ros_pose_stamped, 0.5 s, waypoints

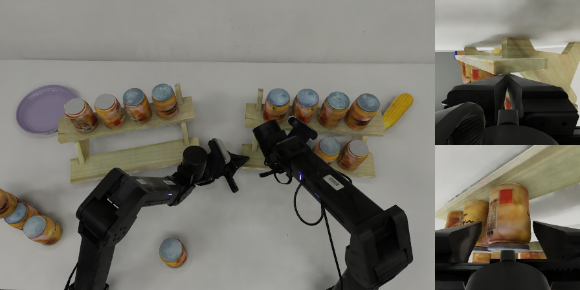R 395 -228 100, 50 -47 -73, 67 74 -2, 77. L 389 -81 52, 42 -87 -26, 90 43 1, 0. Camera -10 -17 892, 47 2 -88, 2 -100 -1
right_pose: {position: {x: 0.3948, y: -0.2285, z: 0.1000}, orientation: {x: 0.330, y: 0.869, z: -0.139, w: 0.341}}
right_gripper: {position: 0.0768}
left_pose: {position: {x: 0.3886, y: -0.0812, z: 0.0523}, orientation: {x: 0.427, y: 0.671, z: -0.320, w: 0.515}}
left_gripper: {position: 0.0000}

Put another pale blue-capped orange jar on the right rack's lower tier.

right_pose: {position: {x: 0.3642, y: -0.1984, z: 0.1525}, orientation: {x: 0.298, y: 0.880, z: -0.127, w: 0.348}}
right_gripper: {position: 0.0778}
left_pose: {position: {x: 0.3859, y: -0.0784, z: 0.0408}, orientation: {x: 0.428, y: 0.681, z: -0.315, w: 0.503}}
